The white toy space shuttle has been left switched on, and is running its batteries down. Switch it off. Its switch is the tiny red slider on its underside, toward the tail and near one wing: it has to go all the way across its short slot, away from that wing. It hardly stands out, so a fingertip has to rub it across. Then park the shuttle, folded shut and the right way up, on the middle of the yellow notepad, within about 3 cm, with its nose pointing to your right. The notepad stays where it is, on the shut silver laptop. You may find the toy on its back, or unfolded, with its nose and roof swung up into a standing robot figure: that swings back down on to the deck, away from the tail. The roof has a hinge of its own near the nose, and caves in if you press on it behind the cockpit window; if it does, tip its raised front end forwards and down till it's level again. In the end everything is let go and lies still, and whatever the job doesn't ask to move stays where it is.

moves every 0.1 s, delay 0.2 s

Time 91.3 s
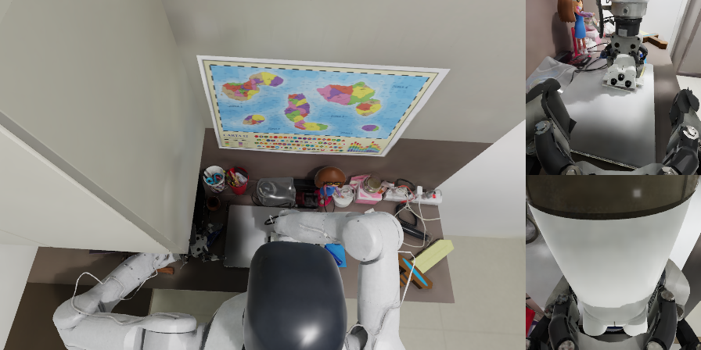C566 R519807319502600501495501400076e560680298 L467777315598491519519497402104e377732250

R500499500500500500529
R500499500500500500529
R500499500500500500525
R500500500500500500508
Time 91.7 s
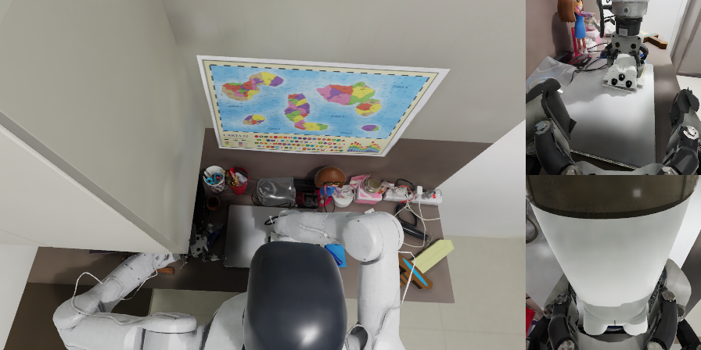C566 R519807318502600501495501400088e560679298 L467777315598491519519497402104e377732250

hold
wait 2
R501499499
R501497500
R500486500
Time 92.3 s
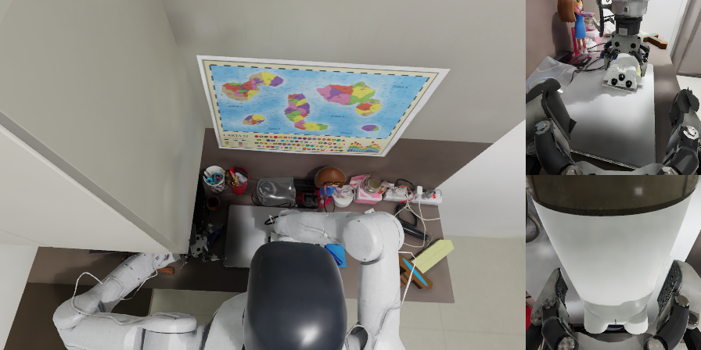C566 R519807318502600501495501400104e560679298 L467777315598491519519497402104e377732250

R499476501
R499465502e501473484
R500459502e503470480
R501458503
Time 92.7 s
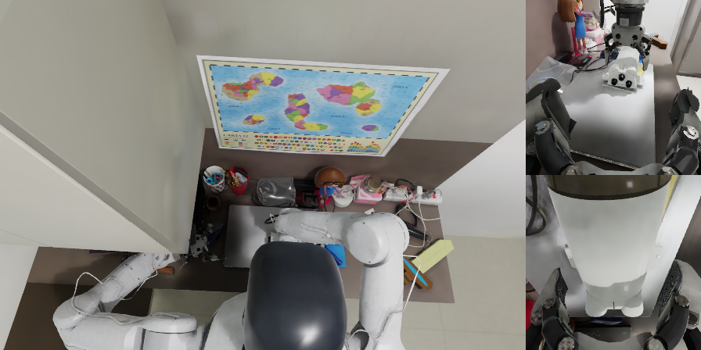C566 R519800318502600500494500400104e561675295 L467777315598491519519497402104e377732250

R500460503
R499476502
R499491502
hold
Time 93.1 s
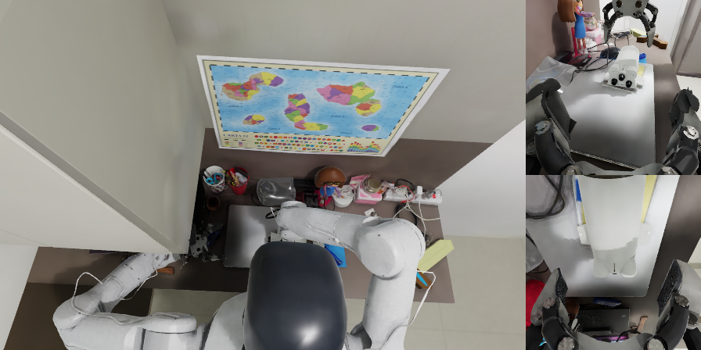C566 R519785318502600500495500400104e563665289 L467777315598491519519497402104e377732250

hold
hold
hold
hold
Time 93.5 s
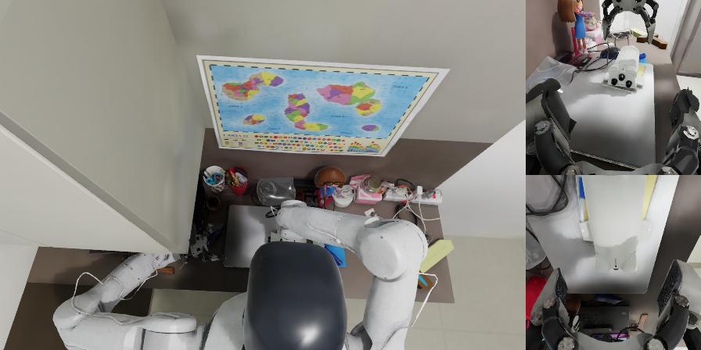C566 R519784318502600501495501400104e564664288 L467777315598491519519497402104e377732250

hold
hold
hold
hold
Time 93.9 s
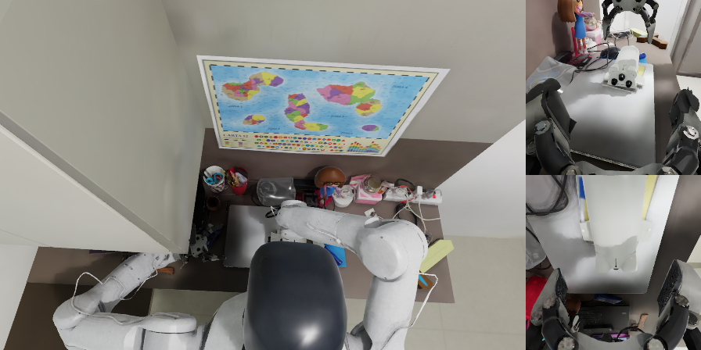C566 R519784318502600501495501400104e564664288 L467777315598491519519497402104e377732250

hold
hold
hold
hold
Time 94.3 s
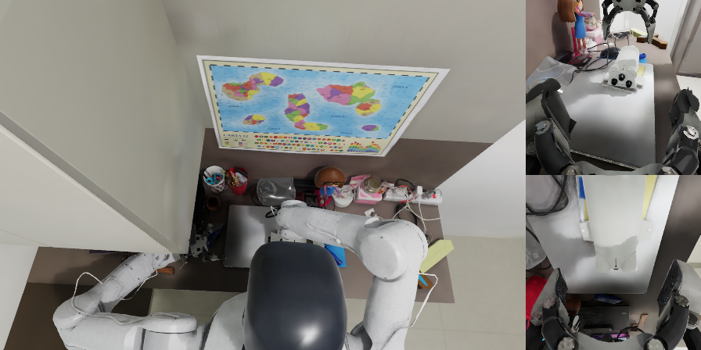C566 R519784318502600501495501400104e564664288 L467777315598491519519497402104e377732250

done
